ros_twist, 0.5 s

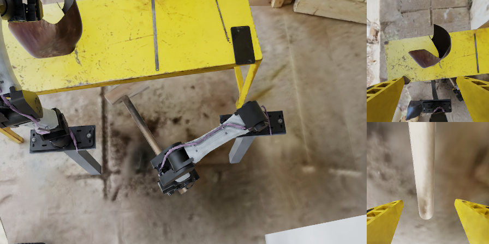R -91 -61 -450, 6 7 -100, 46 -89 -3, 94. L 277 349 313, 48 0 -88, -2 -100 -1, 94. Camera -376 -51 1208, 32 -3 -95, -8 -100 0

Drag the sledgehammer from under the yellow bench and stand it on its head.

right_twist: {linear: {x: -0.005, y: 0.018, z: -0.040}, angular: {x: 0.00, y: 0.00, z: 0.01}}
right_gripper: {position: 0.080}
left_twist: {linear: {x: 0.000, y: 0.000, z: 0.000}, angular: {x: 0.00, y: 0.00, z: 0.00}}
left_gripper: {position: 0.094}
